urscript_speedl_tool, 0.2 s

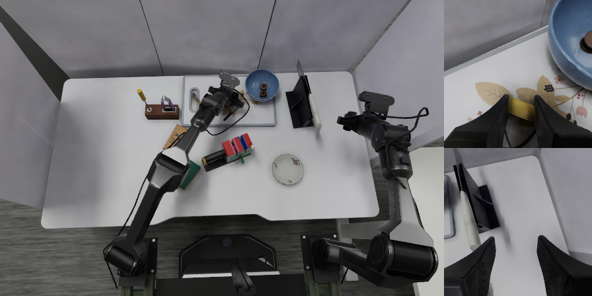R 407 762 331, 10 82 57, 98 0 -18, 45. L 42 969 530, 32 74 59, 88 0 -48, 26. Camera 998, 0 95 30, 100 0 0

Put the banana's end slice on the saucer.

speedl(in_tool([0.000, 0.000, 0.000, 0.00, 0.00, 0.00]), a=5) # right
rq_move(138) # right
speedl(in_tool([0.022, -0.001, -0.025, 0.00, 0.00, 0.00]), a=5) # left
rq_move(192) # left
